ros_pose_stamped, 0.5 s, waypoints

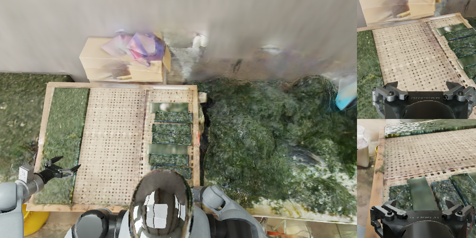R 254 28 93, 30 76 -57, 95 -17 26, 102. L 299 466 301, 75 -31 -58, -37 -93 2, 102. Camera -104 -26 1269, 57 0 -82, 4 -100 2
right_pose: {position: {x: 0.2540, y: 0.0278, z: 0.0928}, orientation: {x: -0.642, y: -0.613, z: -0.419, w: 0.194}}
right_gripper: {position: 0.1018}
left_pose: {position: {x: 0.2987, y: 0.4663, z: 0.3008}, orientation: {x: 0.874, y: -0.161, z: 0.448, w: 0.095}}
left_gripper: {position: 0.1018}

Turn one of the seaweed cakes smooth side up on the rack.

right_pose: {position: {x: 0.2116, y: 0.0362, z: 0.0649}, orientation: {x: -0.594, y: -0.681, z: -0.384, w: 0.191}}
